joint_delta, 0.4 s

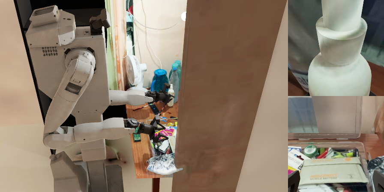R joints 31 -4 -2 126 -5 -27 -1, 443 -239 164, 93 0 -38, 0 -100 -2, 89. L joints -8 -4 -7 -96 7 16 -37, 588 234 90, 82 46 -35, 49 -87 -1, 34. Camera 144 -1528 1330, 11 82 -56, 99 -13 0

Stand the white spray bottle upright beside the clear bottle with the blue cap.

L521512484539530466455466
